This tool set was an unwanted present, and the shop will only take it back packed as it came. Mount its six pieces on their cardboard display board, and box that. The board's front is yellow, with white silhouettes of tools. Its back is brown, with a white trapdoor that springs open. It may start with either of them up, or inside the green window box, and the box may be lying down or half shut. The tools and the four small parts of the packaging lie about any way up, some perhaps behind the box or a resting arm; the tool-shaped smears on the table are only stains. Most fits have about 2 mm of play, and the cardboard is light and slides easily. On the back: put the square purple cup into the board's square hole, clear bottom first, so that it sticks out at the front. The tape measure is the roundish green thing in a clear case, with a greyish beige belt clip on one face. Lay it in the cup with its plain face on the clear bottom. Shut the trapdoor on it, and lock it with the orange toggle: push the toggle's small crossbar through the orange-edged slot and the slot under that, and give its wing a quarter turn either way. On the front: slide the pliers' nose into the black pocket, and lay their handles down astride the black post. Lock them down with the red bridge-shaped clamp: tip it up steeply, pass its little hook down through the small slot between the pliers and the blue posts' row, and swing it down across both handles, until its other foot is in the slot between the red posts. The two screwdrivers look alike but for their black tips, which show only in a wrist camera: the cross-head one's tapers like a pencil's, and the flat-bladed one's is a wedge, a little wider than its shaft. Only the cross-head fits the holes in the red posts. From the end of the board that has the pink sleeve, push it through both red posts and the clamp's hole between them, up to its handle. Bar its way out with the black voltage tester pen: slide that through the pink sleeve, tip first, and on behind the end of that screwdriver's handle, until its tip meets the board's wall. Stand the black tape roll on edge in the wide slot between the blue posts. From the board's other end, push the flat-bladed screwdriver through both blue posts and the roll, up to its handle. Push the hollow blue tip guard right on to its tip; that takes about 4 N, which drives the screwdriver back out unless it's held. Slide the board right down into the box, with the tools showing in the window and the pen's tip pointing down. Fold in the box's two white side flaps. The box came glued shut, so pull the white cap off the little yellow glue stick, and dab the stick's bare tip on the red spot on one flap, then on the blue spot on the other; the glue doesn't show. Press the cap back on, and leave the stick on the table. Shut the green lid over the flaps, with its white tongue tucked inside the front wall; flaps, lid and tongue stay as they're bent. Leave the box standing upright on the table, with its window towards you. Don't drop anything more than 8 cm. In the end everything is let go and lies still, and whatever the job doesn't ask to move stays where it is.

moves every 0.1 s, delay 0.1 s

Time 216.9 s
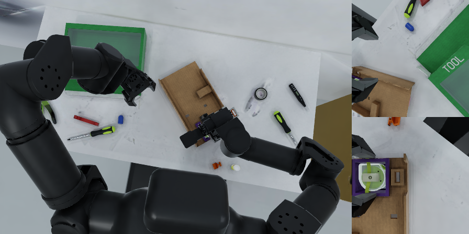C582 R534784277498600498449501586069e607717235 L474758304516597480577500564076e432631285

R512480465501507501500
R514498443498508502500
R515508435498509503500
R517512430497510502500e520496457
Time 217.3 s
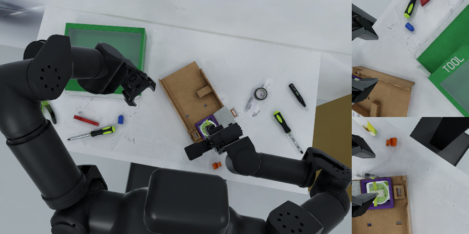C582 R538778263495600501458497591069e613715227 L474758304516597480577500564076e432631285

R516511429497510502500e517494456
R509506456497506501500
R503503481497502500500
hold
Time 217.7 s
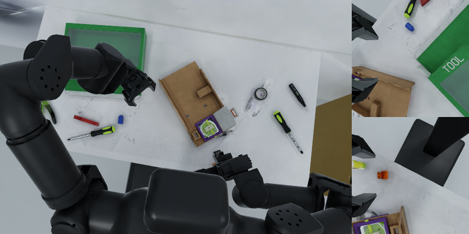C582 R543781242493600498468499595069e618714213 L474758304516597480577500564076e432631285

hold
hold
R499512499500499500476
R498524498500498500476
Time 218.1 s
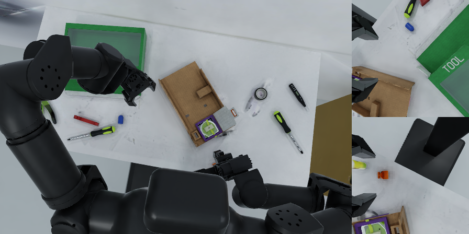C582 R543783242493600499468498595062e618714213 L474758304516597480577500564076e432631285

R499527497499498500483
R499524499
R499522501
R499521500
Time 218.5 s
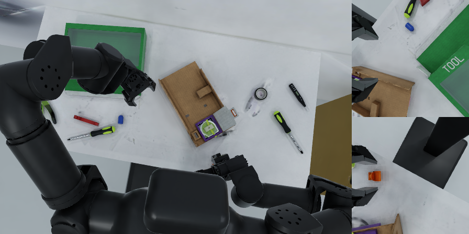C582 R542792241492600498466499594046e617716212 L474758304516597480577500564076e432631285

R500512500
R501503500
hold
hold
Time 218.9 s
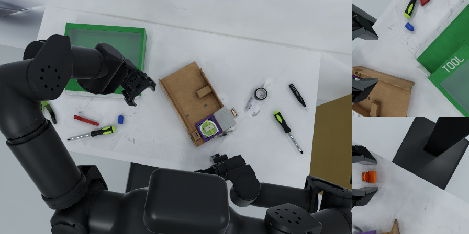C582 R542796241493600498466499594046e616717211 L474758304516597480577500564076e432631285

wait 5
R500500500500500500460
R500500500500500500460
R500500500500500500467
R500500500500500500478
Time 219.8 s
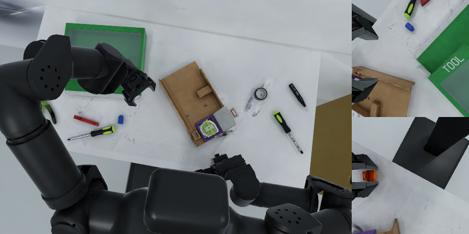C582 R542796241493600498466499594023e616717212 L474758304516597480577500564076e432631285

R500500500500500500478
R500500500500500500478
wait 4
R504489511500496500490
R508477521500492500490
R520478541502485500490
R527486551502478500490
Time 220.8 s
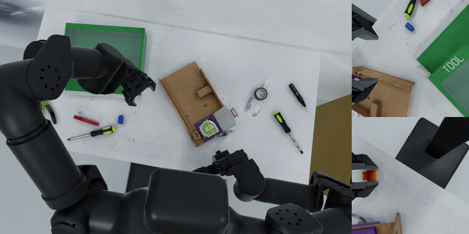C582 R543791245492600495457501590023e619713214 L474758304516597480577500564076e432631285

R545492549503475499490
R554495537503473499490
R563498525502472498490
R563499520501471498490
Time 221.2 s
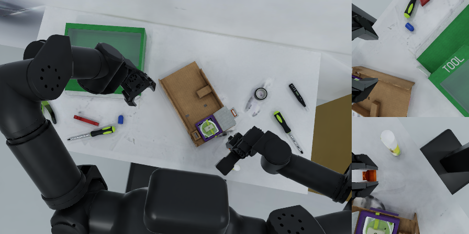C582 R560788259493600494425499566023e627698217 L474758304516597480577500564076e432631285

R564500518501472498490
R563500518502472499490
R548508513501480499490
R532517510500488498490e496507507
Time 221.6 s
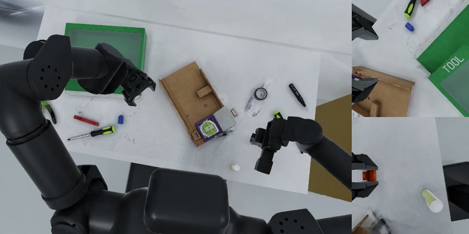C582 R584789265496600493404498529023e630690217 L474758304516597480577500564076e432631285

R513519504500494499490e495512506
R502516501
R499509500
R500504501
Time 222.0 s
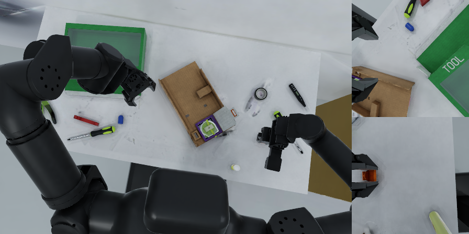C582 R589795267498600493402499521023e629693219 L474758304516597480577500564076e432631285

R500501500
hold
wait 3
R500501500500500500516
R500501500500500500516
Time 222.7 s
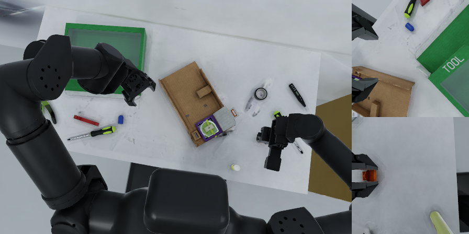C582 R589796267498600493402499522023e628693219 L474758304516597480577500564076e432631285

R500501500500500500514
hold
hold
hold
